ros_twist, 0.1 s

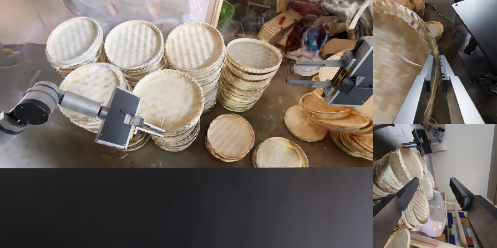R 448 -272 631, 15 98 -12, 20 9 98, 47. L 380 84 433, -6 -78 -63, -96 21 -17, 9. Base. Camera 145 0 961, 45 0 -89, 0 -100 0

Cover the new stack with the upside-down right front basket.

right_twist: {linear: {x: -0.043, y: 0.029, z: 0.170}, angular: {x: -0.22, y: -0.60, z: 0.55}}
right_gripper: {position: 0.052}
left_twist: {linear: {x: 0.000, y: 0.000, z: 0.000}, angular: {x: 0.00, y: 0.00, z: 0.00}}
left_gripper: {position: 0.000}
cmd_vel: {linear: {x: 0.000, y: 0.000}, angular: {z: 0.00}}
